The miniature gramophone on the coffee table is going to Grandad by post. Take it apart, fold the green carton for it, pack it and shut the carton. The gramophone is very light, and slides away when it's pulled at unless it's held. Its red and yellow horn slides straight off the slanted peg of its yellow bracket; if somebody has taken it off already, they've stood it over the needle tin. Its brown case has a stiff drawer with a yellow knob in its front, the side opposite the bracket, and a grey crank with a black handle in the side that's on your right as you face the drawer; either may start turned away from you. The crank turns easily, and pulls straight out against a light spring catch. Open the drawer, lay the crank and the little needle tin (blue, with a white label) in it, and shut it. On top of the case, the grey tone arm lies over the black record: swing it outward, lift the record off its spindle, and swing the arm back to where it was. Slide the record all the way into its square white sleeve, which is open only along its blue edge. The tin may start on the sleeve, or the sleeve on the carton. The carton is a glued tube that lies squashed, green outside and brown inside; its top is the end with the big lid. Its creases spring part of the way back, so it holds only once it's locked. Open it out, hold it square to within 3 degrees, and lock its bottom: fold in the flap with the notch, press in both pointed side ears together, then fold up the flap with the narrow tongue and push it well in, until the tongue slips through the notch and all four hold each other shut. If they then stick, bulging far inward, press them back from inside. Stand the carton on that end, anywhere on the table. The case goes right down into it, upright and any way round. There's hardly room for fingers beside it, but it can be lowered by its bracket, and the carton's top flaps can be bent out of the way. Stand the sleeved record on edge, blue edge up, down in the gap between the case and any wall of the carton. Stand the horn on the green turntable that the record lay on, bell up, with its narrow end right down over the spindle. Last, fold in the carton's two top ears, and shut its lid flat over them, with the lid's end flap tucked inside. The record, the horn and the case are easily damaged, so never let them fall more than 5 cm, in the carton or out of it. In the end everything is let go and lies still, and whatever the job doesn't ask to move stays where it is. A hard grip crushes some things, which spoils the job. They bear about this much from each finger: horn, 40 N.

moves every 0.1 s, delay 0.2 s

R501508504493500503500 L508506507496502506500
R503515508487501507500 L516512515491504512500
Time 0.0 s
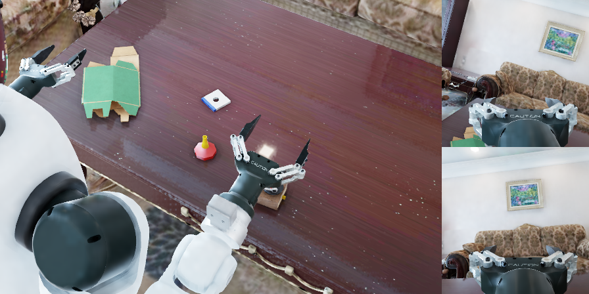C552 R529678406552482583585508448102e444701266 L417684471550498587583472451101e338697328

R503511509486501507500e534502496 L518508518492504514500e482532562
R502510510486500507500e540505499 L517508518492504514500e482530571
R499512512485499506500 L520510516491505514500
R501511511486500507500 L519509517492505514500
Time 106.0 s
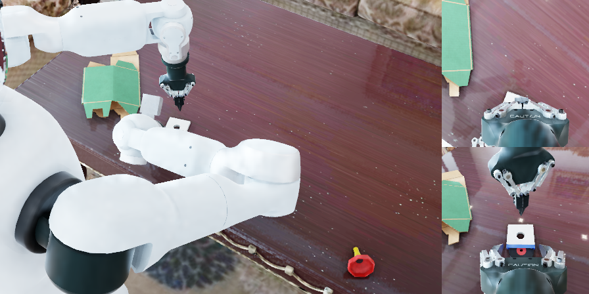C552 R467766474519573565596500472076e518679371 L471757489500600500600500507000e387672460

R500498502514500496500 L500497501
R499504497514500496500 L500497502
R500505497514500496500 L500497501
R503504501511500496500e493518489 L500497501
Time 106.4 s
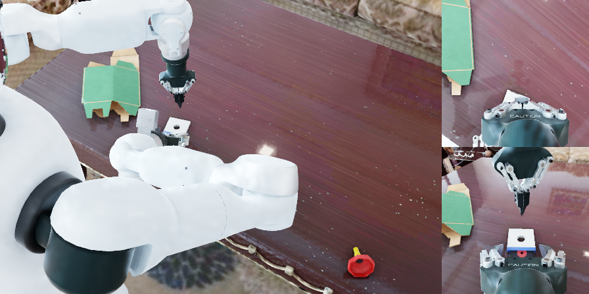C552 R467764475522561576596501472076e517684367 L471756488500600500600500507000e386671460

R503506503508500497500e492516491 L500498501
R504504506504501499500
R503503507
R502501508
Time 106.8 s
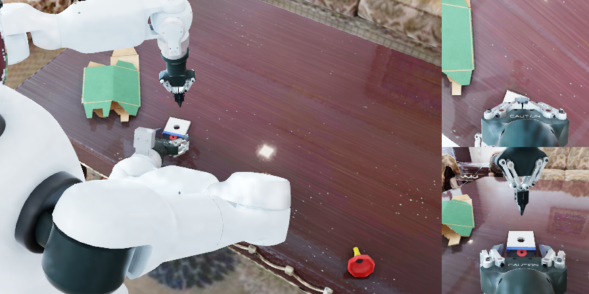C552 R467765476524547585596500472076e515689364 L471755489500600500600500507000e386671460

R503500508
R503500507
R502499505500500500494e499504496
R502499502500500500494e500504495
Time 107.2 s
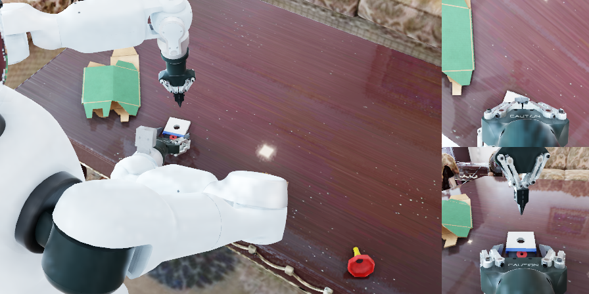C552 R468767478524547585596500472076e514690365 L471755489500600500600500507000e386671460

R502501499500500500488
R501501500500500500488
R500500500500500500488
R500500500500500500488
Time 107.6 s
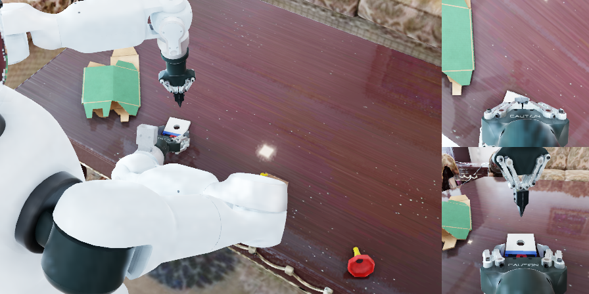C552 R468766479524547585596500472066e514691364 L471755489500600500600500507000e386671460

R500500500500500500488
R500500500500500500494
R500500500500500500494
R500500500500500500494
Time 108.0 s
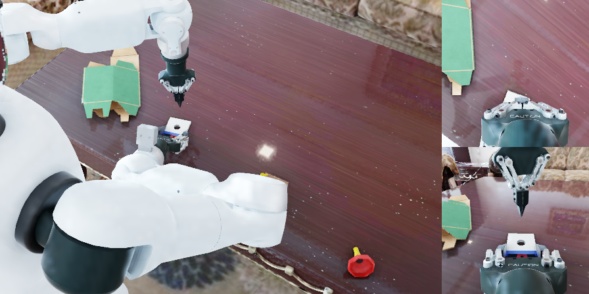C552 R468766479524547585596500472060e514691364 L471755489500600500600500507000e386671460

R500500500500500500504
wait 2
R500495500492500502500 L495500501500509500540
R500490499484500504500 L490500501500517499540
R502485500483500505500 L487500501501518499540
R503483501484500505500 L487500500501519499540
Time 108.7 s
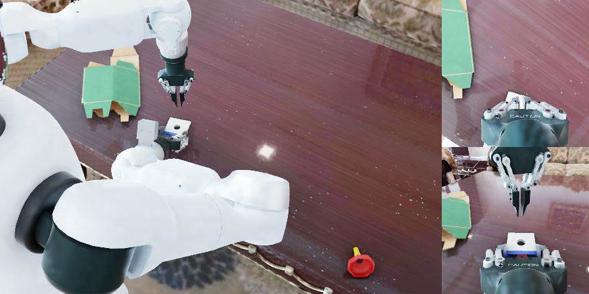C552 R468766479523555580596500472060e515689365 L470755489501600500600499498019e384671461

R508482503492507508500e504497498 L488500500500519499540
R512483503499513511500e500508491 L487500501500519500534e486484506
R512494496498515513500 L487500501500519500519e487480507
R514492497499516513500 L486500501501519499508
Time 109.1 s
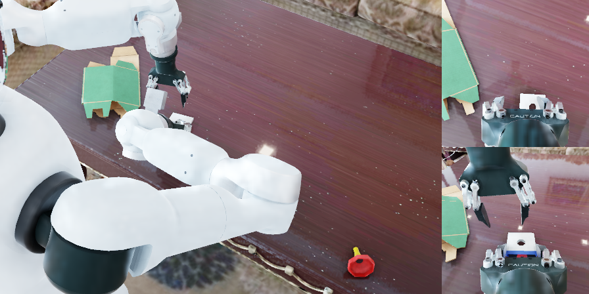C552 R471760479521571567594505466060e518684366 L465754490502600500596498471075e378667463

R514490499500515512500 L485502501501518499500
R514492497499515512500 L481501502501519501500
R515492497499515512500 L475503503501521502500e559380491
R516492498499515512500 L467502508501523503500e556403482
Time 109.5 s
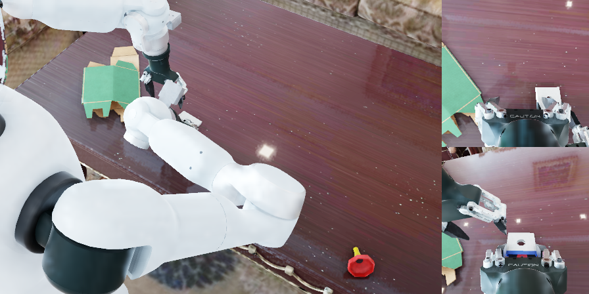C552 R476758477522576561581520446060e518687362 L463753489507600499585494448088e378646467

R519491499500516512500 L460499512502523503500e542431481
R523489501500517511500e499507491 L459500509501523504500e521460486
R517495497499515512500 L473500505501519502500
R514497497499515513500 L485502499500519500500
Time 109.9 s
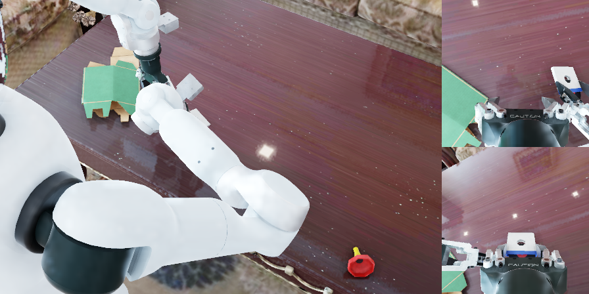C552 R482754476521581556563533429060e518689359 L456753490507600498565494425088e393615463

R516497497499516512500 L486501499500518500500e504491496
R516497498499516511500 L487500501500518500500e510487494
R515498497498515512500 L486499501500519500500
R515497497498515512500 L484500501500518500500
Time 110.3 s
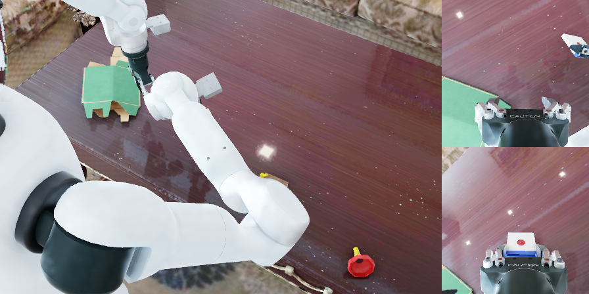C552 R488753475518585550538541417060e517692357 L449753491506600497541495409088e394611461

R517497498499516512500 L485500501500518500500e505491496
R516499497499516512500 L485501500500518500500e507491495
R517500496499516512500e504499496 L484500501500519500500
R516499497499515512500e505497497 L484500500500519500500
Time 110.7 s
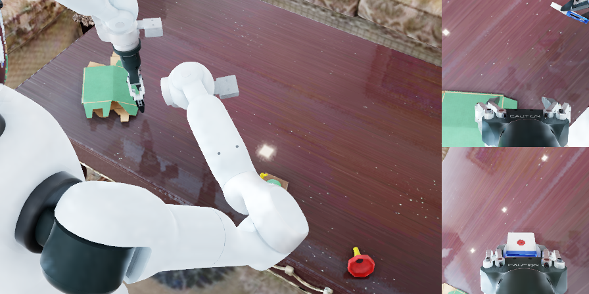C552 R494752474512588545512544411060e517693355 L444753491507600495514495401088e395607460

R518497499499515511500 L485500501500518500500
R517496500499515511500 L486500501500518499500
R515499497499515512500 L485500502500518499500
R514501497499516513500 L485500501500518500500
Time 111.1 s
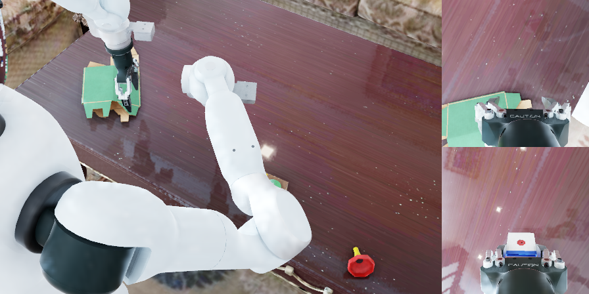C552 R500751472506591542484542411060e517694353 L439753492506600494486495401088e395605459

R516502497498516512500 L486500500500518500500e488500503
R516501497498515512500 L486500500500518500500e486501503
R515501497499515512500 L487499500500518499500
R517503497499516512500 L487499500500518499500
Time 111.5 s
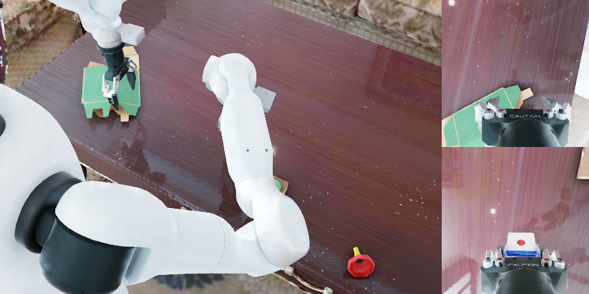C552 R506751471499592540457536417060e516695352 L434753493506600493459496409088e393605459

R516504497498515512500 L483500501500518500500
R516503497499515513500 L482500501500518500500
R515503497499516513500 L483499501500518500500
R516505497498516512500 L484500502500518500500
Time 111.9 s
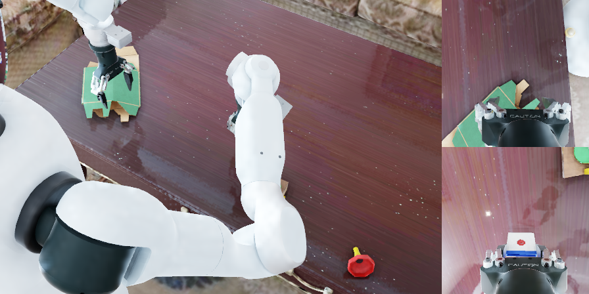C552 R512752470491591540435525428060e515697351 L429752493505599491435497424088e390604460

R513505498499515512500 L485500502500518500500e491500502
R514504498499515512500e486511502 L484500503500518500500e489500502
R512506497498514512500e484511504 L487499502500518499500
R509506499499513512500 L487499502501518499500
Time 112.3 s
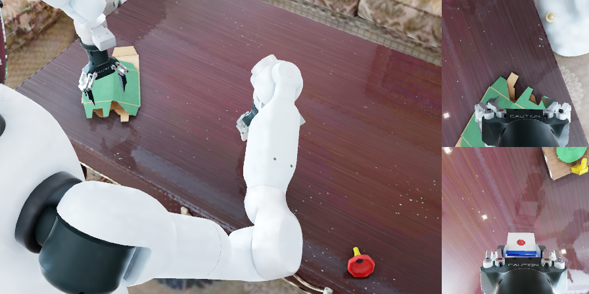C552 R518753469484590541417511445060e513700350 L422752493503599490417497445088e388603460

R507509498500508506500 L486499502501516499500
R504510499500503502500 L488500500500513500500
R499509500 L490500501500510500500
R500505501 L494500501500507500500e489503502
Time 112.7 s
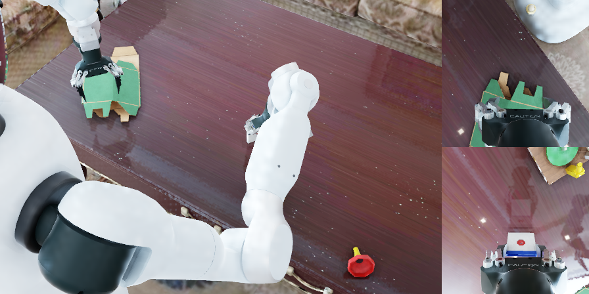C552 R522756468480588543409500457060e508703351 L418751494503599490405499468088e386602460

R500502500500500500519e494503503 L492500501500507500500e486503503
R499500500500500500519e494503503 L494500501500509500500
R498499501500500501514 L493500500500510500500
L494500501500508500500
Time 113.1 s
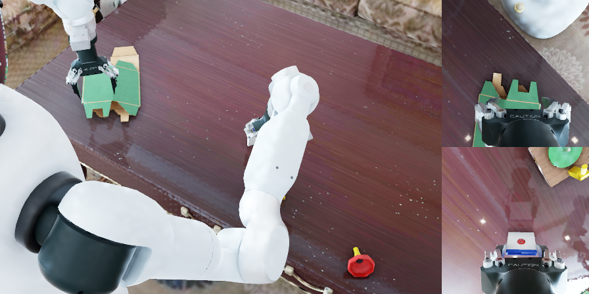C552 R523758468480588543409500458069e507703351 L415751494502599489402500480088e382603460

L495501501500504500500e492502501
L497501501e493502501
hold
hold
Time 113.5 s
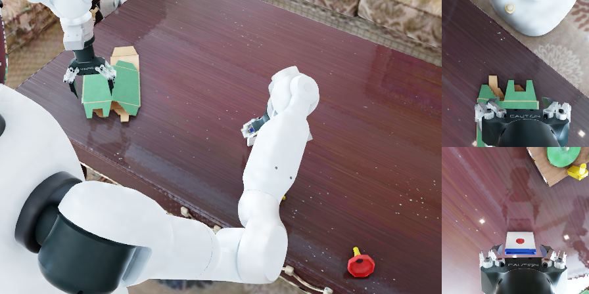C552 R522758468480588543409500458078e506704352 L414751494501599489401500489088e381603461

L498501500
L498501500
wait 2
L500508498
L500515497
L501516497
L503511499
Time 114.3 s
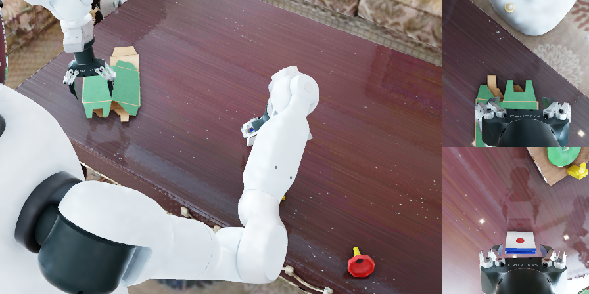C552 R522758468480588543409499458078e506704352 L413754494501599489401500489088e380604461

L503506500
L502505500e495506503
L502506501e494507503
L501507500
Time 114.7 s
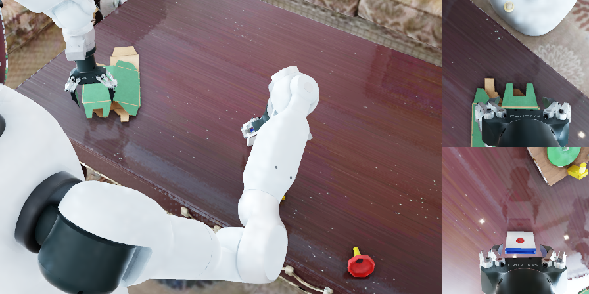C552 R522758468480588543409499458078e506704352 L413758493501599489401500490088e381608462

L501507500
L501507500
L501505501
L501501502500500500494
